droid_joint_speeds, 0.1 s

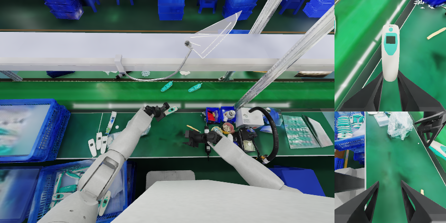R joints 6 -35 35 92 6 -10 42, 367 -78 114, 15 69 -70, 98 -19 3, 52. L joints 15 17 -34 -64 -10 24 39, 571 64 73, 29 -49 -82, -86 -50 0, 31. Torso joints -65. Base. Camera 159 59 963, 44 -2 -90, -2 -100 2

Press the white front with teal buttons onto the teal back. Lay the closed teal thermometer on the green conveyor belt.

[0.00, 0.00, 0.00, 0.00, 0.00, 0.00, 0.00, 0.40, 0.15, -0.22, 0.14, 0.31, 0.05, 0.06, -0.24, 0.76, 0.000, 0.000, 0.000, 0.00]
